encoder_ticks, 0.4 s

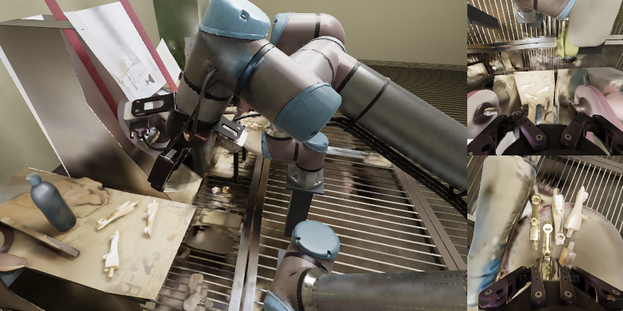R joints 5 -85 126 -131 -91 -107, 170 -648 68, -1 0 -100, -38 92 0, 35. L joints 73 -131 108 -93 -82 -12, 327 314 446, 47 1 -88, 2 100 2, 88. Camera 112 627 768, 20 -76 -62, -97 -24 -1
2105,1078,3482,562,1015,835,35,2882,556,3281,985,1120,1908,88

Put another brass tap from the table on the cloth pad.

2232,892,3590,637,1016,795,35,2882,556,3281,985,1120,1908,88
